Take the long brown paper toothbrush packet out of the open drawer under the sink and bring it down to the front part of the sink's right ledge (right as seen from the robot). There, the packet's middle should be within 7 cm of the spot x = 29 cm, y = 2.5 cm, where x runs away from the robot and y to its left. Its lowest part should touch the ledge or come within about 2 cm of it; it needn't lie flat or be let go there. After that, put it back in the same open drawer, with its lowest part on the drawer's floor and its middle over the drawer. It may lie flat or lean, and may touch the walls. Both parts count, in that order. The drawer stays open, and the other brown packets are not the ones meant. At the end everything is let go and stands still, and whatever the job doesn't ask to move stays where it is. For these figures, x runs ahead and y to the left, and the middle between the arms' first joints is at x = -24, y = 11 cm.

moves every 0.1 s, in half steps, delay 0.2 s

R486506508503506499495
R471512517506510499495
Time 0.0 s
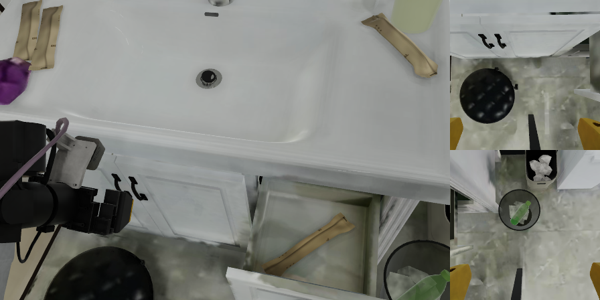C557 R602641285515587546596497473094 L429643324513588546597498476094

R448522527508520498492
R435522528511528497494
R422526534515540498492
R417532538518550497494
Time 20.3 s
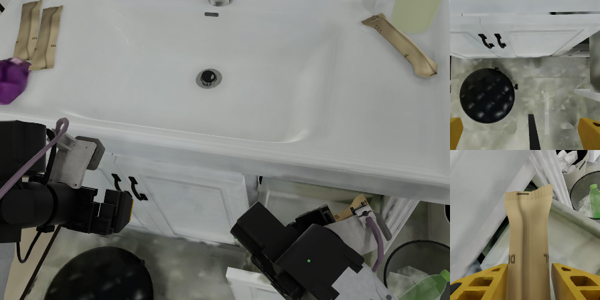C557 R527663319544569557537543418032 L429643324513588546597498476094

R493668552477506483500
R503658544470498472500
R512654541465492466500
R514626527461488464500
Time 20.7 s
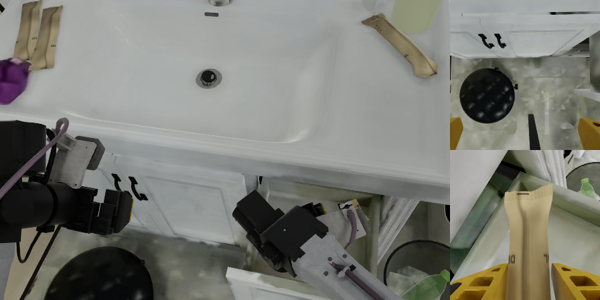C557 R527686329552572547532534412032 L429643324513588546597498476094

R510598514459486463500
R503574507465486469500
R499566506473488476500
R502568501478492482500
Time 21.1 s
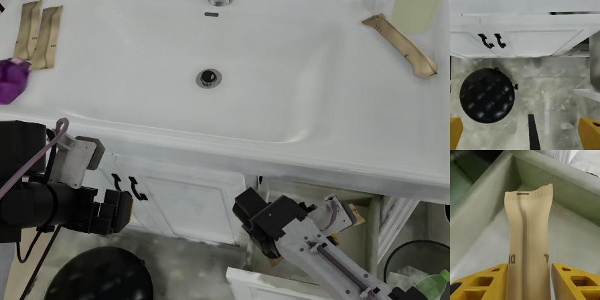C557 R528701333560571536539513409032 L429643324513588546597498476094

R504572498483492485500
R508568495485494486500
R510566492487494487500
R511564490487496487500
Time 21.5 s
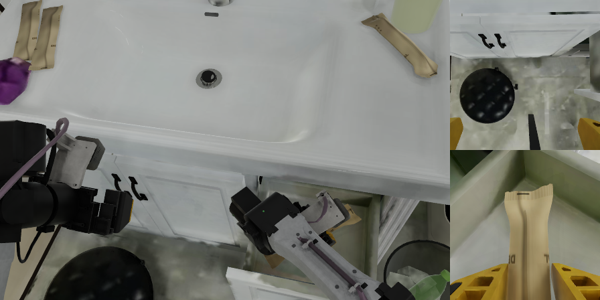C557 R527705335562571534542506409032 L429643324513588546597498476094

R512562489485496486500
R512556489487498487500
R511556490487498487500
R511556490487498487500
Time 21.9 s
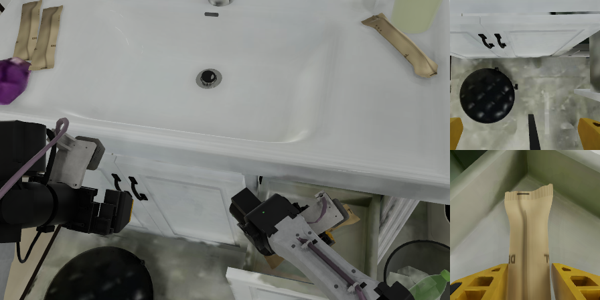C557 R527706335562571534543506410032 L429643324513588546597498476094

R510556492489498488500
R510546492490498489500
R508524495495498492500
R504508498
R503504499
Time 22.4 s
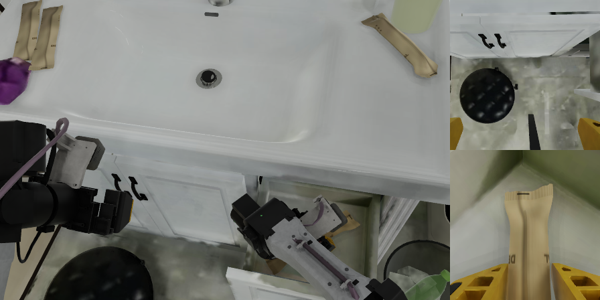C557 R528712334564570531543500410032 L429643324513588546597498476094

R501504498
R501504498
hold
hold
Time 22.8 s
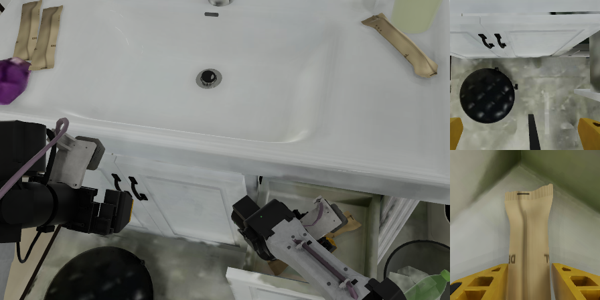C557 R529713334566569531544499410032 L429643324513588546597498476094

hold
R498502499499500502518
R498502499499500502518
R498502499500500500510
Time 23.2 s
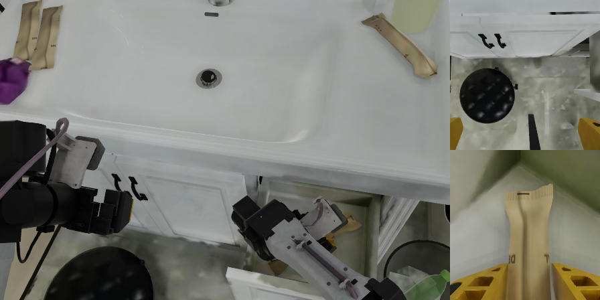C557 R529713334566569531544499410035 L429643324513588546597498476094

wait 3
R497484501
R494468501
R490442494506500501500
R486422489513500506500
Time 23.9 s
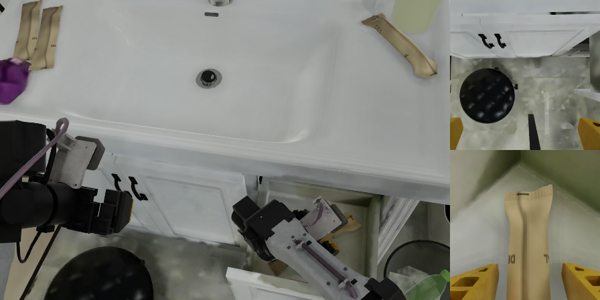C557 R529713333566568530544498410049 L429643324513588546597498476094

R489402472520500505500
R490374456525500506500
R488358462527498510500
R491362473527500510500
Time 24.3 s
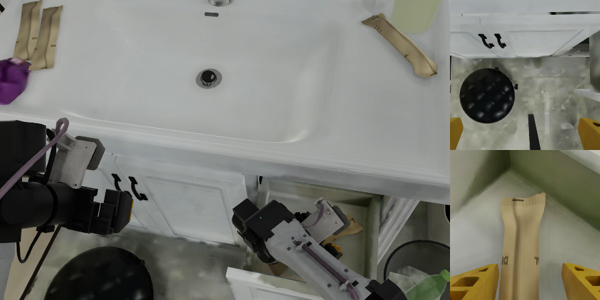C557 R530709330568567530544495410049 L429643324513588546597498476094

R499386483519500507500
R503412488515500507500
R498434492512500507500
R495442492510500506500
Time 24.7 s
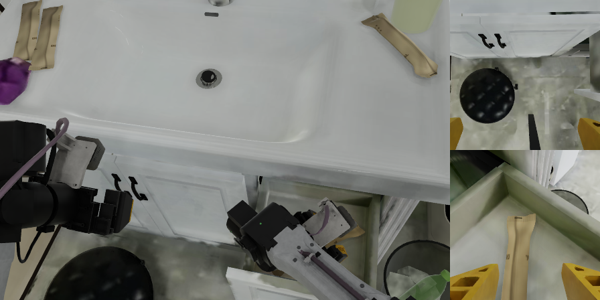C557 R529694326567565535545503411049 L429643324513588546597498476094

R495448492510500506500
R493448496512500507500
R492450497512500507500
R492450497512500507500
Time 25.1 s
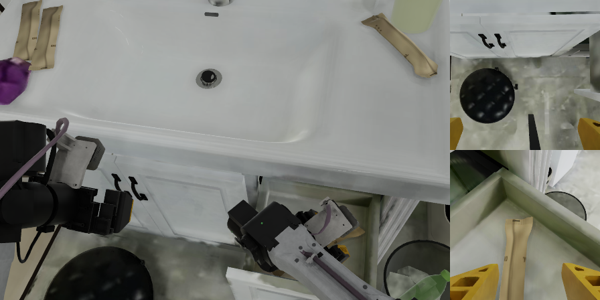C557 R530693325567565535544502410049 L429643324513588546597498476094

R492454497512500507500
R493464500508500505500
R497480501
R499496502
